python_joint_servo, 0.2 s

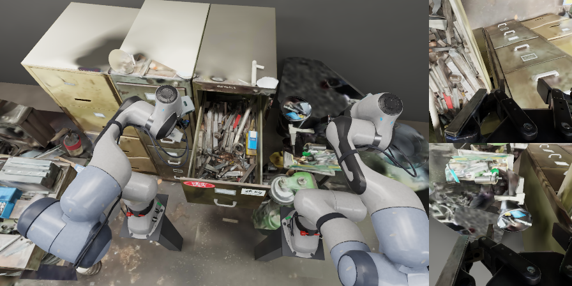R joints -1 -62 -8 -160 -5 125 -7, 345 -442 1472, 44 0 -90, -3 100 -2, 88. L joints -8 -55 -22 -159 -5 121 -8, 312 257 1416, 32 13 -94, 19 96 20, 55. Camera -289 12 2278, 51 5 -86, 10 -99 0
right.servo_j([-0.022, -1.084, -0.136, -2.788, -0.090, 2.175, -0.116])
right.gripper.move(0.088)
left.servo_j([-0.140, -0.967, -0.390, -2.773, -0.084, 2.107, -0.145])
left.gripper.move(0.055)

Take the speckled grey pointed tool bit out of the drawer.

left.servo_j([-0.152, -0.863, -0.477, -2.693, -0.103, 2.067, -0.208])
left.gripper.move(0.047)
